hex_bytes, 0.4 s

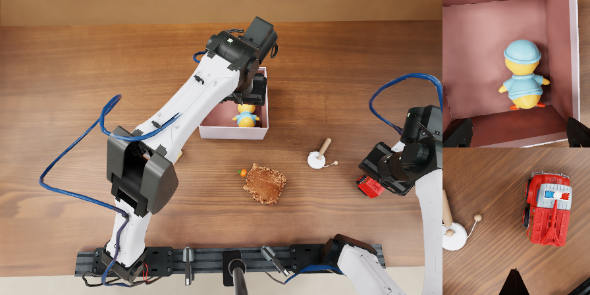R 366 629 143, 16 97 16, 74 -2 -67, 0. L 56 626 335, 13 97 21, 99 -11 -13, 68. Camera 780, 0 95 30, 100 0 0

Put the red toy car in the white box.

82F9078DB7F782D87125F8057FC7FF800800800401
